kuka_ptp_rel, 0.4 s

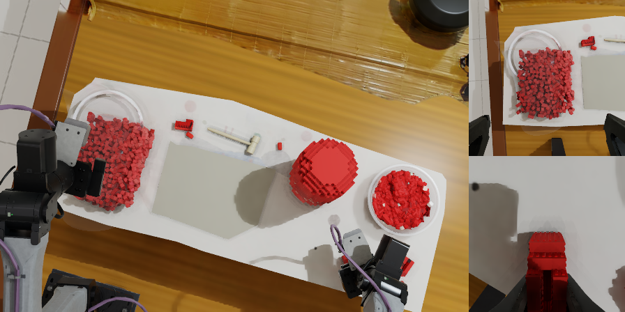R joints -8 84 37 -36 -8 -45, 232 -285 37, 14 12 -98, 61 -80 -1, 24. L joints 12 74 91 -78 5 11, 275 321 322, 49 1 -87, 1 -100 -1, 90. Camera 178 -11 1479, 16 4 -99, 28 -96 0

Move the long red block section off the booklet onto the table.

R: PTP_REL {A1 -0.08, A2 -0.22, A3 -0.33, A4 0.22, A5 -0.01, A6 -0.08}
R: GRIP(9.5)
